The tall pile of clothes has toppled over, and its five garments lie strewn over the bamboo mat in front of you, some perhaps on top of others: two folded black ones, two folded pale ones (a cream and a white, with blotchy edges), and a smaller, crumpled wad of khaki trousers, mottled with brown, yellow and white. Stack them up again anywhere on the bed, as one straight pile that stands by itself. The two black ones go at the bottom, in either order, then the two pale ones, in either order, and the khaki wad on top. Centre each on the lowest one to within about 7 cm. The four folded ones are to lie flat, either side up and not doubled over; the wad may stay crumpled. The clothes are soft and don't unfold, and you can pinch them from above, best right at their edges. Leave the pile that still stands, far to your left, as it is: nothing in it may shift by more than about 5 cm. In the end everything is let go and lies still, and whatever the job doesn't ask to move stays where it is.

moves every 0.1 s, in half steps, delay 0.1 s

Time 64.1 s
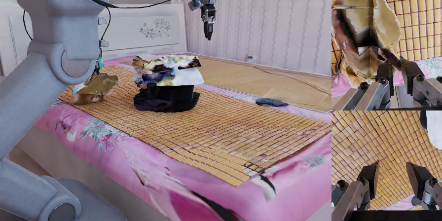C518 R540535576505599512484489598039e535433482 L418577632508600500560495420011e347438632

L518424613515506509490
L522424612513506507490e562416485
L525424615515508506490e573412483
L526426614515508503490
L533430604512508499490
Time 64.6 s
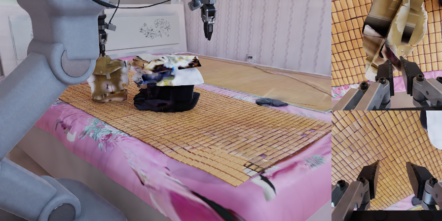C518 R540535576505599512484489598039e535433482 L420561660500599512555510417011e358422629

L553432596511510489490e529464485
L569432594514510482490e532464485
L574436587511510476490
L586440580509512470491
L597436569510512467491e507496499
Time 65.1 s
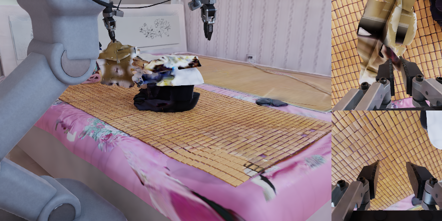C518 R540535576505599512484489598039e535433482 L434547683516597520549510413010e362417628

L600432559509512470491e522488498
L590430543507512477491
L590428533504512479491
L595418517505510483491
L590412508506508488491e548462483
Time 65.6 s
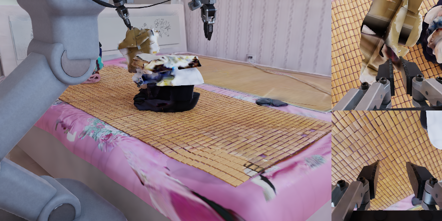C518 R540535576505599512484489598039e535433482 L455530694535591523543506410010e367416627

L592408497503510490491e559452474
L587408498504508492491
L582412491504506492491
L582420478504508492491
L576434461502508493491e547458463
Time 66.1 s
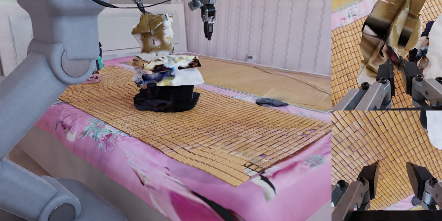C518 R540535576505599512484489598039e535433482 L473512693541588523539506408010e377408623

L569446446501506492491e547452456
L552468431502506496491
L540488418
L543498403496506498491
L548500399493506495491e523472464
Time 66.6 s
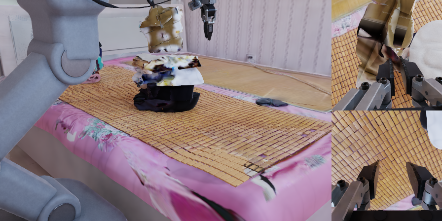C518 R540535576505599512484489598039e535433482 L485506678543588522537505407010e385400615

L546510400489506496491e531476468
L539520401487504500491
L538530406486504501491
L539538403484506500491
L533544410484504500491
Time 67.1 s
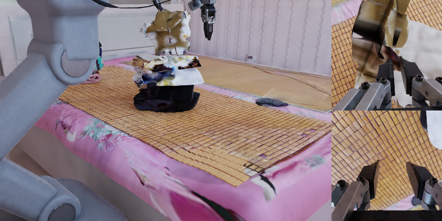C518 R540535576505599512484489598039e535433482 L494512657544589513536495407010e392397611

L533548413483504501491
L533550416483504501491
L531550420484504500491
L529548424484504500491
L527546425484504500491e518530532
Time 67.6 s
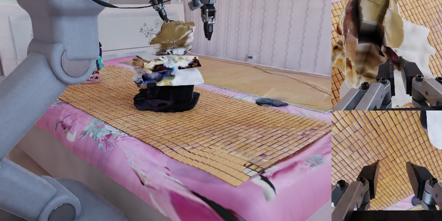C518 R540535576505599512484489598039e535433482 L501525640543590501536484408010e400401614

L528542429486504498491e511534537
L527540428485502497491
L523534436488502497491
L519530444490504500491
L515518455492504499491e501528527
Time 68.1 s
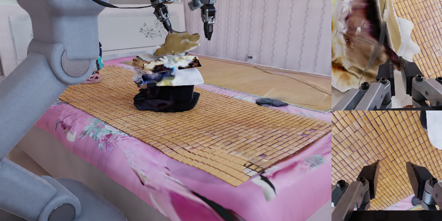C518 R540535576505599512484489598039e535433482 L506535628543590493536476410010e404407619

L512512463492504499491e489526529
L506504469493502498491
L505500473
L503498475
L503496475494504499491
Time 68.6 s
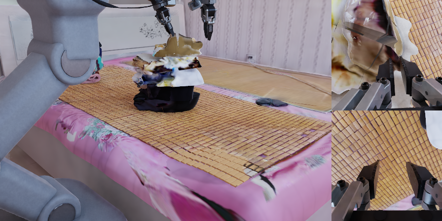C518 R540535576505599512484489598039e535433482 L507536627543590492536475410010e404410622

L503498475494504499491
L504498476
L501500482
L500500487
L498502491
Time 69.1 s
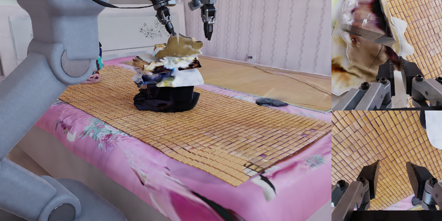C518 R540535576505599512484489598039e535433482 L507536624543590490534473410010e404410622

L498502497
hold
hold
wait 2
L500498500500500500514
L500498500500500500508
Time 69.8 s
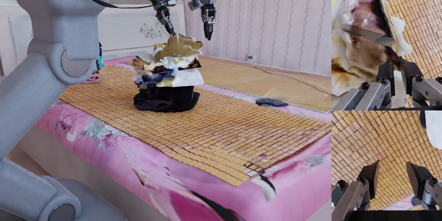C518 R540535576505599512484489598039e535433482 L507536624543590489534473410011e404410622

L497484502502500499516
L497468510502498499510
L492438522504500499510e453488502
L487416536506500498505e439484500
L495408562508504497513
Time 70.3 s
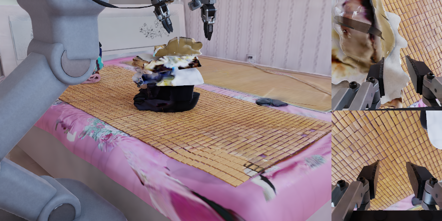C518 R540535576505599512484489598039e535433482 L504527624542590489534473410029e399408622

L497412586512506499511
L500424594512504499514
L499436582509504498509
L499456560507502499508e514470466
L497470548509498498500e518470465
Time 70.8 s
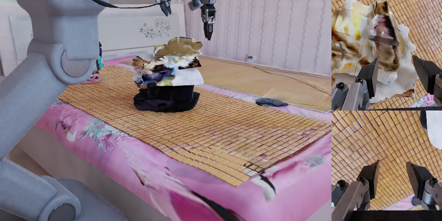C518 R540535576505599512484489598039e535433482 L502512640540591491528478406047e393405620

L498484530507498499500
L499490521
L501492512
L501494512
L501494512
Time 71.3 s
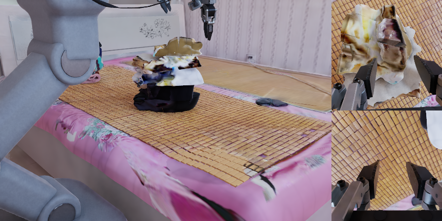C518 R540535576505599512484489598039e535433482 L502511642540591493528480406049e395402616

L501494512
L501494507
L501496504
hold
hold
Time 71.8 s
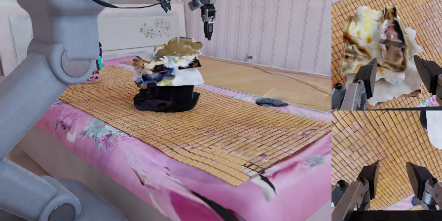C518 R540535576505599512484489598039e535433482 L502510643541591494528481406049e395402616

hold
hold
hold
hold
hold
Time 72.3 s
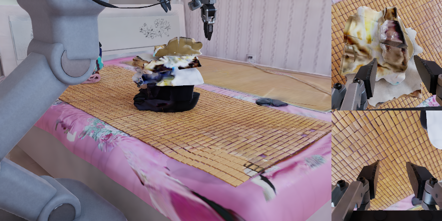C518 R540535576505599512484489598039e535433482 L502510643541591494528481406049e395402616

hold
hold
hold
hold
hold
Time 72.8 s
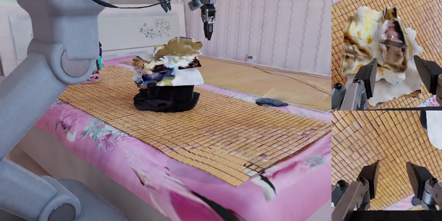C518 R540535576505599512484489598039e535433482 L502510643541591494528481406049e395402616

done
